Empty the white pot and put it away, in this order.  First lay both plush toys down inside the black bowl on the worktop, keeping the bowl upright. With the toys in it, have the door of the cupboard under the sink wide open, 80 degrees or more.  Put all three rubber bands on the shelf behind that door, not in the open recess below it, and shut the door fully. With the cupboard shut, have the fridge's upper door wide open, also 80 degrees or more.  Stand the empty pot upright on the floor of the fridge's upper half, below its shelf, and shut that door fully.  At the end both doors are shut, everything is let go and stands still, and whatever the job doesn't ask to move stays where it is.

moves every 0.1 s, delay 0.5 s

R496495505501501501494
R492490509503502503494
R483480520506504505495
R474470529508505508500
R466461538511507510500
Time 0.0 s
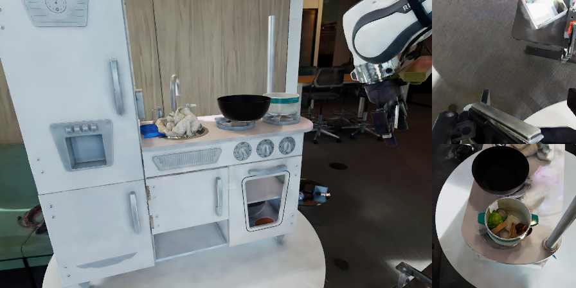C519 R617557408539592491428524435089e624460304

R460456543512508512500
R457455547513509512500
R456455549513509513500
R455457550513510513500
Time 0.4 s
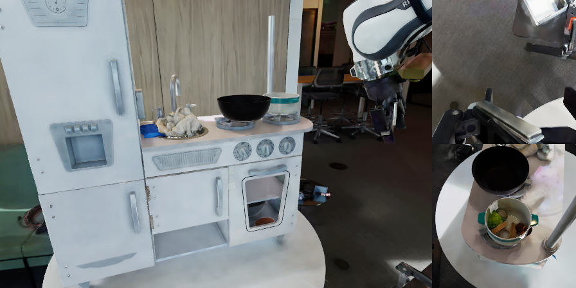C519 R616554411537593493427525437082e624460305

R454458551513510513500
R452463554513510513500
R450467556513510513500
R448476559513510514492
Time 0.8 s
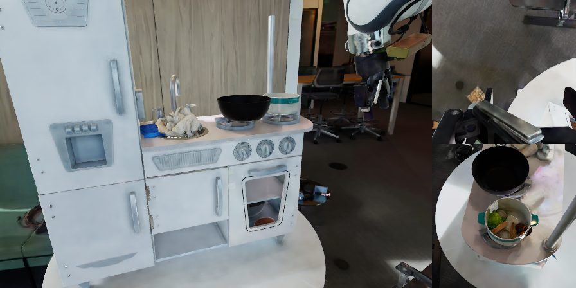C519 R606541422527596503420524445082e623459306

R447482560513510514492
R446492562513510514484
R446498562513510514490
R446504562513510514480
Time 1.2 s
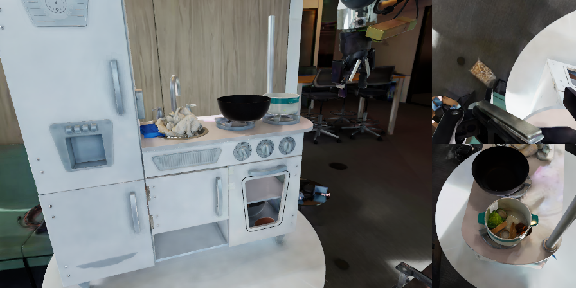C519 R595529436515598516413521455082e621459311

R446508561513509514488
R450509557512509513476
R453508553511508512485
R462505544508507510487
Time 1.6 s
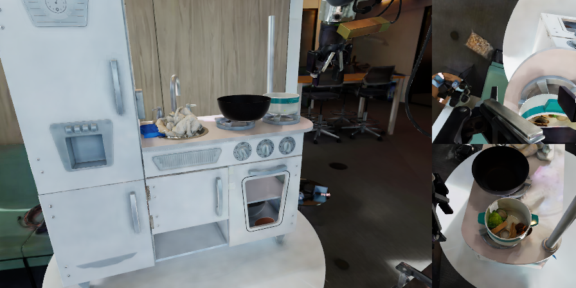C519 R579524454503595531407514467064e617459321

R469502536507505508495
R480499524504504506500
R487497515503502504500
R492495508501502503500
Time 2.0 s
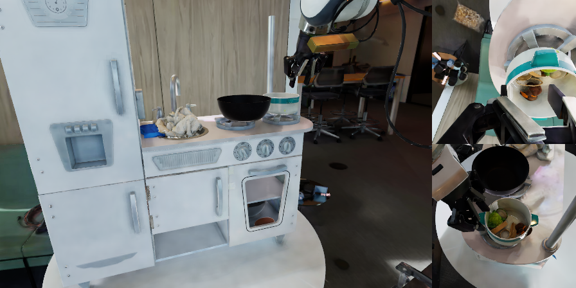C519 R567527469496591542403507475048e613460329

R493495505
R494495504
R494496504
R495498503
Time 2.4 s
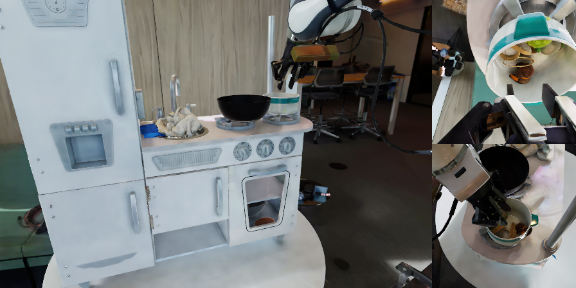C519 R559530478492587548402502480039e610462337

R496499502
R498501501
hold
hold
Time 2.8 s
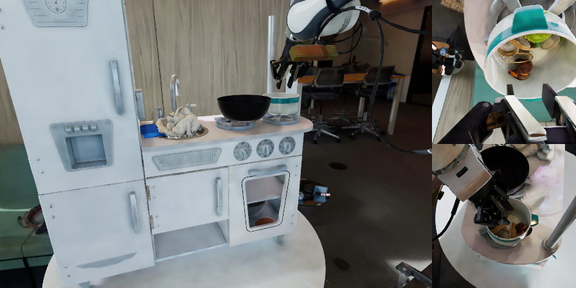C519 R559529479491587549402501481039e609462337

hold
hold
hold
R500506503
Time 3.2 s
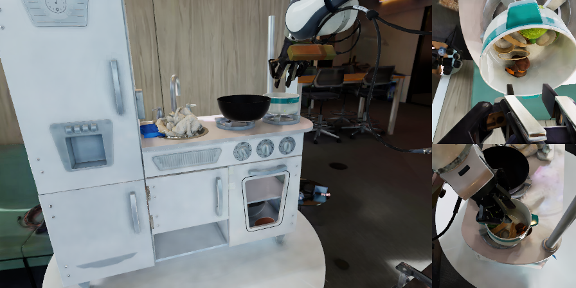C519 R557528480490587549402500481039e609462338

R499513507
R498524513500499500500
R496532519
R497533521
R498530520
R500523516
R501517512
